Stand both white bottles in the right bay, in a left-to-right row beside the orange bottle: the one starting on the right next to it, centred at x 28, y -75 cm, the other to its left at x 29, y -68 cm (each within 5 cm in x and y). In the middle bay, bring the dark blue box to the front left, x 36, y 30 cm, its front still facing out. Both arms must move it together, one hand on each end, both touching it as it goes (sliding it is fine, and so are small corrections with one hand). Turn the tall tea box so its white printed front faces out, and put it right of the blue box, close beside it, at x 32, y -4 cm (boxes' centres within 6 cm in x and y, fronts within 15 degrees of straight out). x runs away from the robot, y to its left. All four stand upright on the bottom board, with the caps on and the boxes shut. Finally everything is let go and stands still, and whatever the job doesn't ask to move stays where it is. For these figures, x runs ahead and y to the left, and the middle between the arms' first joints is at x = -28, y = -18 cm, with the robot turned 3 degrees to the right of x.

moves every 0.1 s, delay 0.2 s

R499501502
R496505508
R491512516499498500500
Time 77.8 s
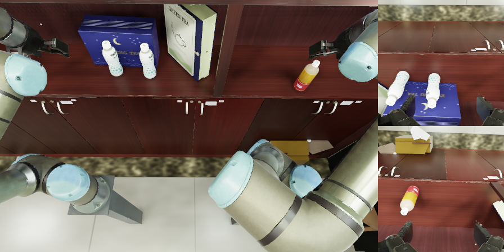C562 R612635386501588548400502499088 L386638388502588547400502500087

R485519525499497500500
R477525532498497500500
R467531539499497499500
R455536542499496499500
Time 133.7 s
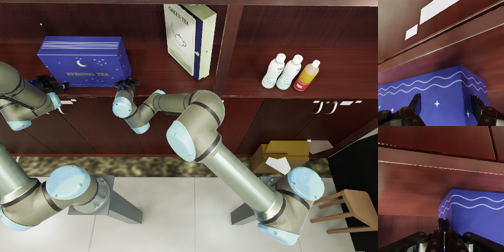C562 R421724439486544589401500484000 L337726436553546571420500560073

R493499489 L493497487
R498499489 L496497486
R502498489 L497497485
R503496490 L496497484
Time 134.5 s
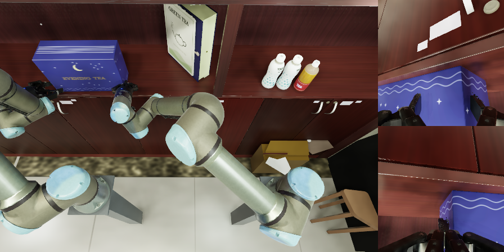C562 R419724432484544588402500482000 L333726426554545571420500560072

R503496493 L496498489
R503497494 L496498490
R502497495 L496498491
R502497496 L497498494
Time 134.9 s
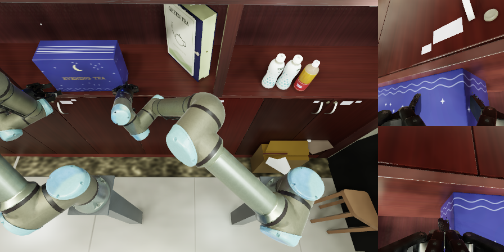C562 R420724430484544588402500482000 L332726422554545571420500560072

R501493493 L499494492
R500489490 L499489491
R500485488 L500486488
R500485488 L499486489
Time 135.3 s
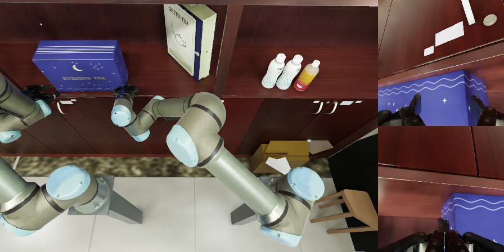C562 R421722428484544588402500482000 L331724419554545571420500560072

R500488491 L500489491
R500493495 L499493495
R500497499 L499497498
hold
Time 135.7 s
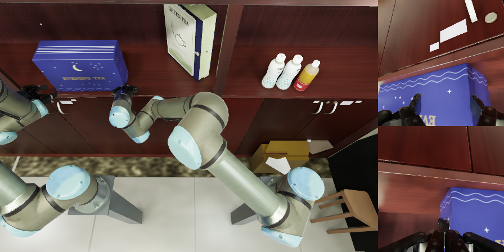C562 R421719425484544588402500482000 L332721416554545571420500560072

hold
hold
hold
hold
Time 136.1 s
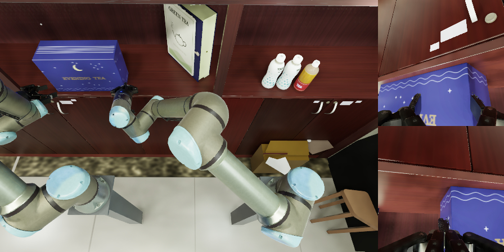C562 R421718425484544589402500482000 L331720416554545571420500560072

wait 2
R504499503499500500500
R517495511495500499500
R537491522489500498500
R560487528483500498500
R580487525479500498500
R598488514474501500500
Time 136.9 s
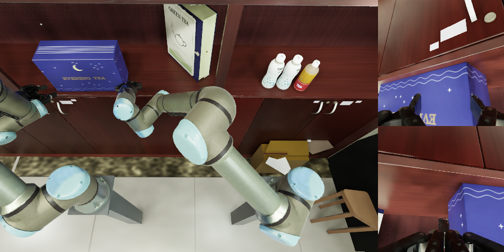C562 R432716431485554583402501482000 L331720416553545571420500560072

R612491496471503502500
R618494474468505506500
R617498452468507508500
R606501435468508511500
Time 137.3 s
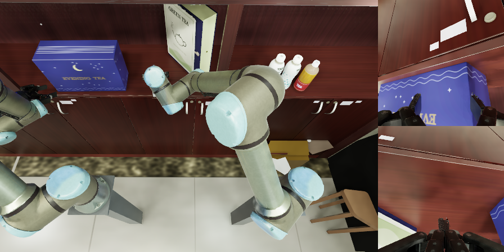C562 R464713433487576563401496485000 L331720416553545571420500560072

R592503424470510513500
R573504421474510514500
R554503427479510512500
R536503441484508510500
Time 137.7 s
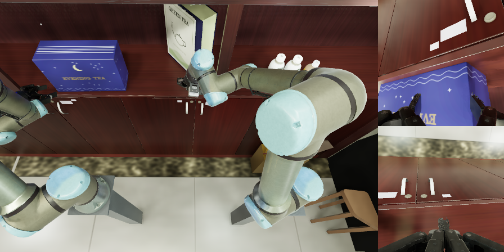C562 R506713407480594527402478502000 L331720416553545571420500560072

R520502463490505507500
R509501484495502504500
R502500497
hold
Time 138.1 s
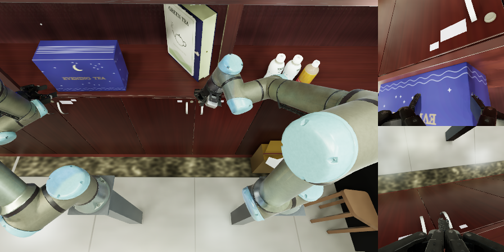C562 R516714391472595515405470513000 L331720416553545571420500560072

hold
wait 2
R505502503499501500500
R518505508494502502500
R537507515488503505500
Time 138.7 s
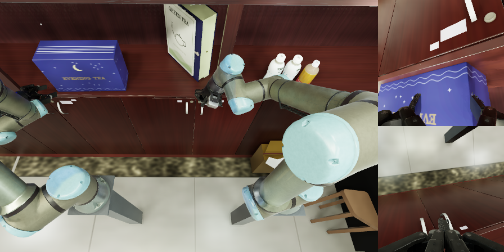C562 R516714392472595514405470514000 L331720416553545571420500560072

R553507520483505510500
R563503521481507514500
R567497521482510518500
R567490520484512521500
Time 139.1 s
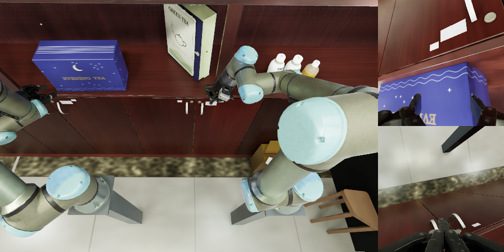C562 R529716397466594501409466523000 L331720416553545571420500560072

R561487518488513521500
R550486515493512518500
R533490510497508512500
R515494505499504506500
